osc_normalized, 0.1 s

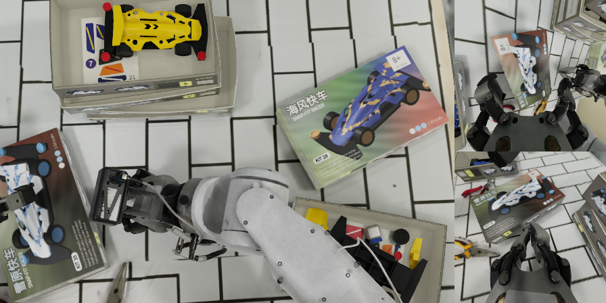R 351 196 59, 17 87 -47, 98 -20 0, 0. L 345 336 100, 45 -34 -83, 12 -89 44, 113. Camera 213 25 940, 22 -1 -97, -4 -100 0

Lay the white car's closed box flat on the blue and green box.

[0.000, 0.002, 0.000, 0.000, 0.000, 0.000, 1.00, 0.001, -0.001, -0.005, 0.000, 0.000, 0.000, -0.87]
